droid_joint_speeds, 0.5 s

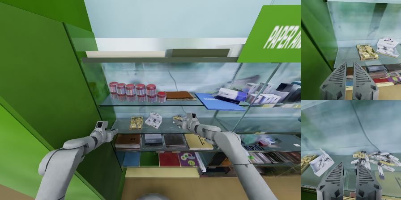R joints -58 -20 7 -123 39 -57 -7, 625 -230 87, 82 20 -53, 12 -98 -18, 53. L joints 72 8 -16 -145 -1 69 -22, 521 302 98, 81 -8 -59, -10 -99 0, 25. Base. Camera 58 25 638, 87 0 -50, -1 -100 0

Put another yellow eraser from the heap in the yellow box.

[-0.10, -0.20, 0.44, 0.37, 0.09, 0.22, 0.43, 0.55, 0.00, 0.00, 0.00, 0.00, 0.00, 0.00, 0.00, 0.79, 0.000, 0.000, 0.000]
